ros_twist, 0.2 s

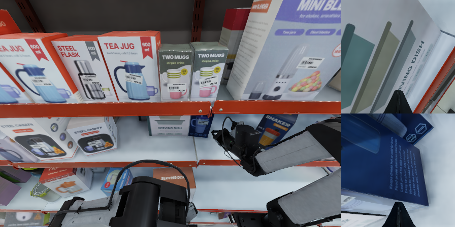R 344 -198 409, 87 32 -36, -9 -63 -77, 0. L 105 -10 153, 69 -17 -70, -68 -48 -56, 0. Camera -76 12 883, 77 1 -64, 1 -100 -1

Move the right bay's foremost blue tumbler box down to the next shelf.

right_twist: {linear: {x: 0.008, y: -0.012, z: -0.003}, angular: {x: 0.01, y: 0.11, z: 0.09}}
right_gripper: {position: 0.000}
left_twist: {linear: {x: 0.014, y: -0.015, z: 0.126}, angular: {x: -0.29, y: -0.05, z: 0.06}}
left_gripper: {position: 0.000}
